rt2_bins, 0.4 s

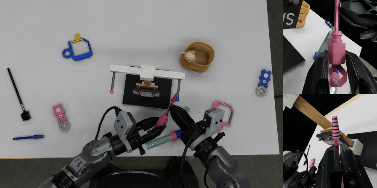R 236 -81 142, 79 58 -19, 31 -65 -69, 5. L 205 -46 96, 43 -89 -11, -77 -43 48, 22. Camera 109 0 1028, 18 0 -98, -1 -100 0

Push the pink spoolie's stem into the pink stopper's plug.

0 122 131 121 127 131 129 255 130 127 132 125 125 129 255
